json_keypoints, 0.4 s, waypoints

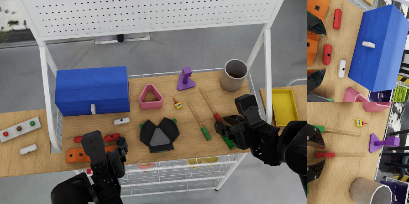R 513 -202 145, 61 21 -77, 32 -95 0, 21. L 478 162 154, 72 4 -69, 17 -98 13, 62. Camera 146 60 1100, 43 -5 -90, -11 -99 0
{"right": {"points": [440.1, -226.8, 237.2, 506.3, -182.3, 145.2, 519.5, -221.0, 145.1]}, "left": {"points": [390.9, 157.7, 237.1, 484.7, 122.3, 159.4, 470.5, 202.5, 149.1]}}

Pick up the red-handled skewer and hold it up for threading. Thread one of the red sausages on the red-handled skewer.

{"right": {"points": [439.9, -229.0, 237.2, 506.2, -184.7, 145.1, 519.5, -223.9, 145.1]}, "left": {"points": [412.0, 150.5, 243.9, 488.9, 116.2, 149.1, 477.3, 197.1, 145.7]}}
